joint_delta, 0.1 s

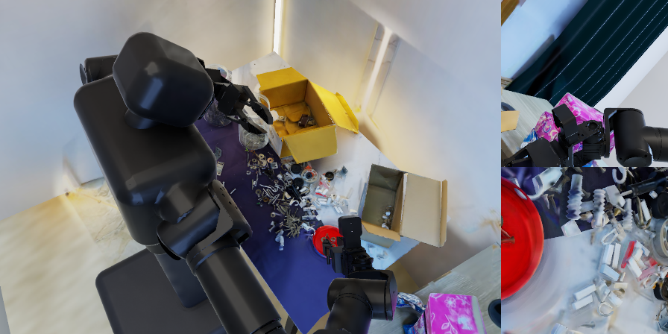R joints -30 -89 62 -114 -44 7 33, 351 -281 34, 24 62 -74, 93 -36 0, 26. L joints 12 36 -6 -140 -2 -13 -48, 294 7 288, 24 -97 -5, -64 -12 -76, 25. Camera -70 -553 1097, 27 48 -83, 86 -51 -1

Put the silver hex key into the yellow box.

R492485492483488510504499 L500500500500500500500501
